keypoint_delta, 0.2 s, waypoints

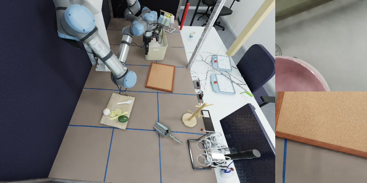R 81 722 943, 0 100 -1, -1 -1 -100, 74. L 174 832 1339, 7 97 25, -26 26 -93, 5. Camera 1037, 0 83 56, 100 0 0

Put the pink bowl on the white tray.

R500500500500500504500500495 L500515500502498506500501496
